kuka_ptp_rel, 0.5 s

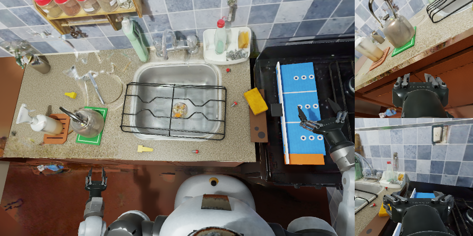R joints -104 59 70 134 41 -32 -22, 422 -345 574, 94 24 -26, 25 -97 1, 102. L joints 149 -74 -70 -120 -11 -4 0, 176 557 364, 80 32 -51, -2 -83 -56, 48. Camera 148 7 1363, 26 16 -95, 3 -99 -16

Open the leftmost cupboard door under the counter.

L: PTP_REL {A1 -6.26, A2 4.01, A3 6.32, A4 7.24, A5 5.55, A6 2.85, A7 -7.53}
L: GRIP(46.6)
